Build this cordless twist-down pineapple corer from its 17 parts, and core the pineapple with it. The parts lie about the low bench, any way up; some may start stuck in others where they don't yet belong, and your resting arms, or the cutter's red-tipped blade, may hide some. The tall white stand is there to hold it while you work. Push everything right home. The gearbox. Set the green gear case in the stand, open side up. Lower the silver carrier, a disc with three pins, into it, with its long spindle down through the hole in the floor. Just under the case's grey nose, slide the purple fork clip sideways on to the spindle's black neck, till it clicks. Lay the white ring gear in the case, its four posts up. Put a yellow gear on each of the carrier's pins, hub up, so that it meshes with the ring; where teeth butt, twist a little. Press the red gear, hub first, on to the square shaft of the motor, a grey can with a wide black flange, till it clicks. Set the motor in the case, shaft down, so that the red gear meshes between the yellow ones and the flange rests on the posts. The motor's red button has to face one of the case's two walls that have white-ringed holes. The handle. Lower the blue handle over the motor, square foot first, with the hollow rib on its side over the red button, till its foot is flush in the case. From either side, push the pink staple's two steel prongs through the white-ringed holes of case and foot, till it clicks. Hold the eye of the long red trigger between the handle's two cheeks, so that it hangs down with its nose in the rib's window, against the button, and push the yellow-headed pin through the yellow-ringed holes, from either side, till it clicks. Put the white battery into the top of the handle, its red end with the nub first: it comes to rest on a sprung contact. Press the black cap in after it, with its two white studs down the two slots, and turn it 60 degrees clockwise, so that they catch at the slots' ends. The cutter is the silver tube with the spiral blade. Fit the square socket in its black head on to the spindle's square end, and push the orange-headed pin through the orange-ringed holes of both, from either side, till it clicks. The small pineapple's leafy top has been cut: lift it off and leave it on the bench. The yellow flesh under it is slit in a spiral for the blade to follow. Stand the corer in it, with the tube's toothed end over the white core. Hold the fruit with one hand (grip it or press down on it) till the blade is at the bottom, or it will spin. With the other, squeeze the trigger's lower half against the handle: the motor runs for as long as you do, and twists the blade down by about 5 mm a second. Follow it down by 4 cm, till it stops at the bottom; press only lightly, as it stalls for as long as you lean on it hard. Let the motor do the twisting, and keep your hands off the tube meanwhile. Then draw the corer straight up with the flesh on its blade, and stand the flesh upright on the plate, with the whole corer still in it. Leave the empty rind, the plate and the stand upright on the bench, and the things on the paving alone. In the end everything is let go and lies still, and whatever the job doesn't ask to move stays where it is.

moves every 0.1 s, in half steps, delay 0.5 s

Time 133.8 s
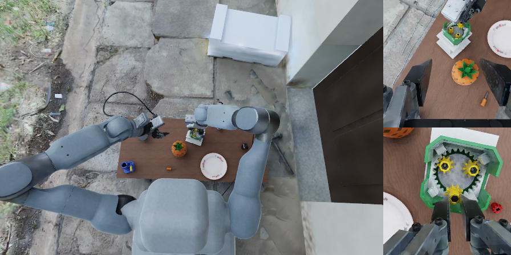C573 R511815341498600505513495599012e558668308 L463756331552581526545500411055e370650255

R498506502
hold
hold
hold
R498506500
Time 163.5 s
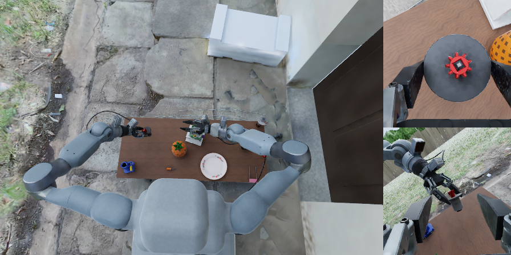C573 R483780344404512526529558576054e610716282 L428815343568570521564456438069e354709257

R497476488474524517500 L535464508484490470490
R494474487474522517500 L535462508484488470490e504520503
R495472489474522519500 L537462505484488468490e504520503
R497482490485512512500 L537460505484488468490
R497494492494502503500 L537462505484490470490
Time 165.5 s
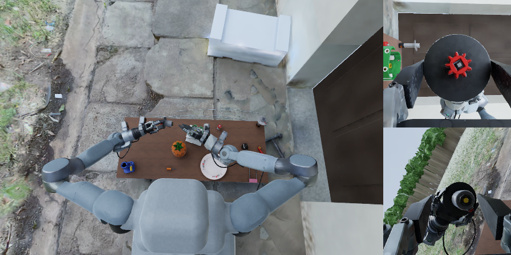C573 R482770341417505555529589535054e617721271 L466781343593491537490401500069e359722264

L510486501499498492490
L511484505497496490490
L512484502497496490490e503498510
L508488501e503496510
L504494501
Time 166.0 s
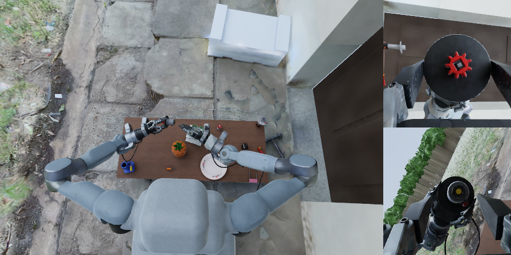C573 R482770341417505555529589535054e617721271 L469778343590484540480402505069e360724265

L502494504
L502494504
L500494504
L500494504
L500494504
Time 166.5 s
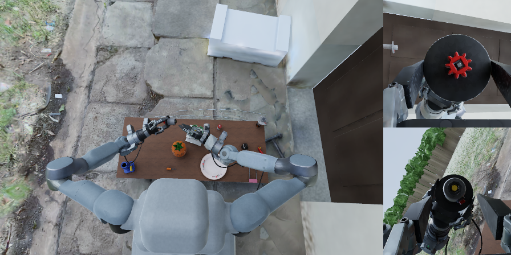C573 R482770341417505555529589535054e617721271 L471777343589481542476403507069e361724266

L500496504
L500496502
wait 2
R488500503
R479502509502500500500
R468502514
R468504518504500500500
R469504514
R477506511
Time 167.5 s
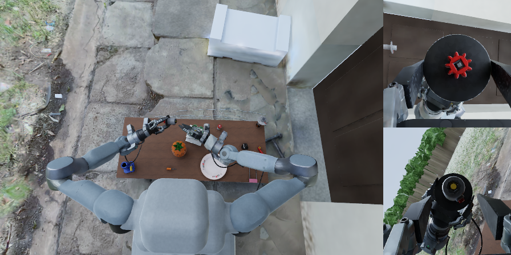C573 R482770341417506555529589535054e617721271 L471776344588480542475403507069e361724266

R481504508
R485504510
R487502508e492516503
R487502508e494516501
R488502503
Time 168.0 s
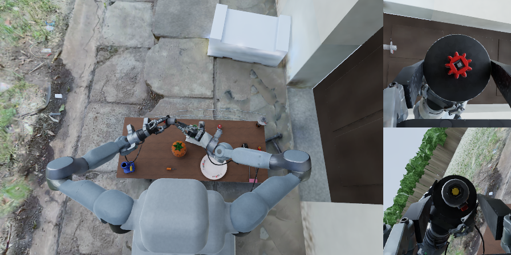C573 R475770345417505555529588537054e612724277 L471776344588480542475403507069e361724266

R488502503502500500465
R489504505502500498465
R490504503500500498475
R494502501500500500487
R496502499500500500487
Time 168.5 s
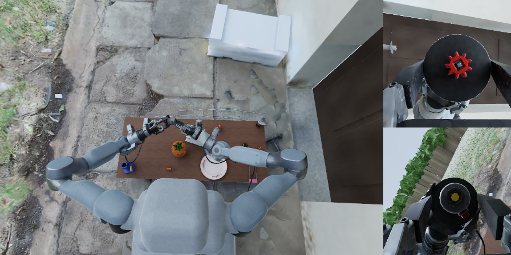C573 R472770347417504556529588537054e610726278 L471776344588480542475403507069e361724266

R498502498500498500487
hold
hold
hold
hold
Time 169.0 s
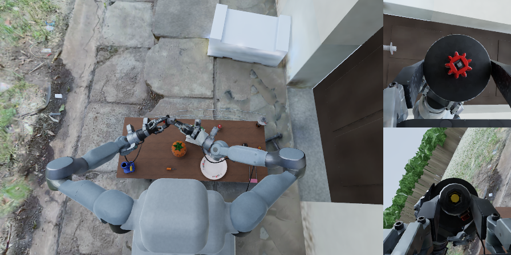C573 R471771348417505556530588537034e609727279 L471776344588480543475403507069e361724266

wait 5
L502500500500502500517
L502500500500502500517
L498500502500498500513
L491502505
L491504505
L489506505
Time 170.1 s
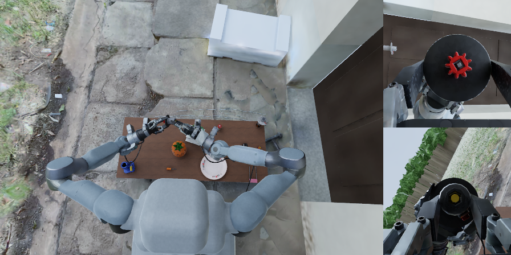C573 R470771348417505555530588537034e609727279 L471776343589480542475403507071e361724266

L489506505
L489506505
L486506504
L469510496
L458512489
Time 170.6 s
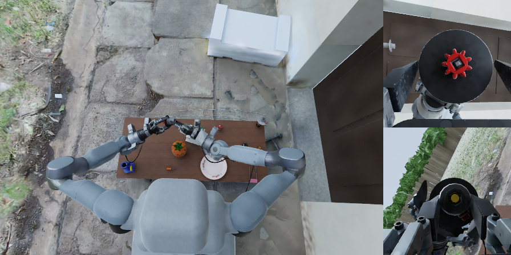C573 R470771348417505555530588537034e609727280 L473775343589480541475403507084e361724266

L458516487
L466516488
L473514491
L477512493
L479510495
L481512494
L481512494
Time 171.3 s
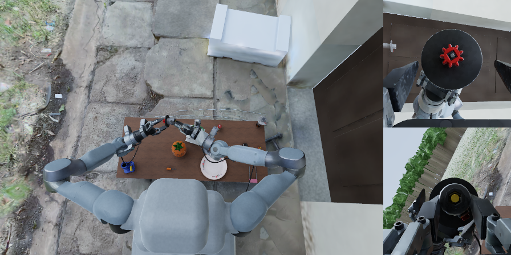C573 R470771348417505555530588538034e609727280 L466776341589479542475403506084e359723264

L479512493
L481510494
L488510498
L492508499
L492508499
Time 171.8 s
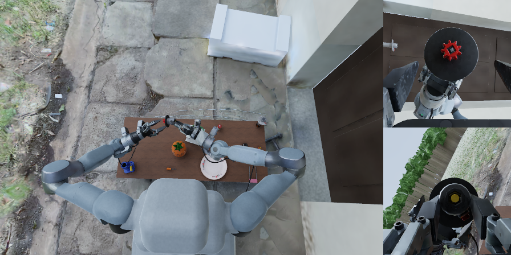C573 R470771348417505555530588538034e609727280 L463777339589480542475403506084e358722262

L494508499
L494508499
L494508499
L494508499
L494508499
L494504501
L496502500
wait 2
